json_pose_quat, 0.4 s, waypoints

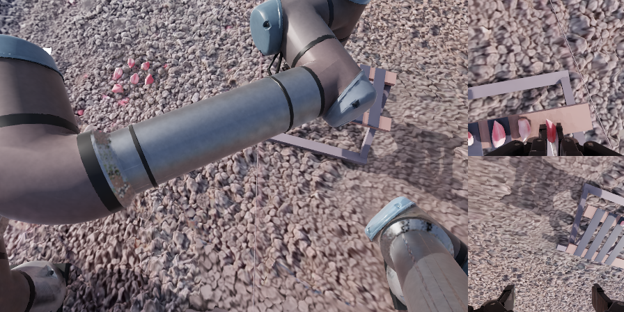R 380 -539 418, 47 2 -88, -2 100 1, 87. L 449 -197 167, 0 0 -100, 48 88 0, 12. Camera 66 -5 764, 34 -2 -94, -3 -100 1
{"right": {"position": [0.380, -0.539, 0.418], "rotation": [0.244, -0.006, 0.970, 0.009], "gripper": 0.087}, "left": {"position": [0.449, -0.197, 0.167], "rotation": [0.001, -0.248, -0.969, 0.002], "gripper": 0.012}}

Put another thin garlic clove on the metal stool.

{"right": {"gripper": 0.088}, "left": {"position": [0.449, -0.196, 0.151], "rotation": [0.002, -0.247, -0.969, 0.002], "gripper": 0.000}}
